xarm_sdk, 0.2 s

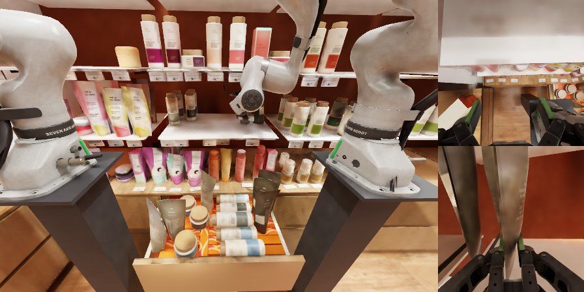R 417 -181 719, 98 -17 -10, 18 98 5, 23. L 137 683 956, 49 -1 -87, 1 -100 2, 91. Camera -427 -3 851, 89 -3 -46, -2 -100 1
right.set_servo_cartesian([416.6, -181.3, 718.7, 150.8, 83.6, 140.7])
right.set_gripper_position(212)
left.set_servo_cartesian([136.5, 683.0, 956.5, 178.7, -29.1, 1.5])
left.set_gripper_position(850)

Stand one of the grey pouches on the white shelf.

right.set_servo_cartesian([417.5, -181.0, 716.1, 150.4, 83.8, 140.2])
right.set_gripper_position(0)
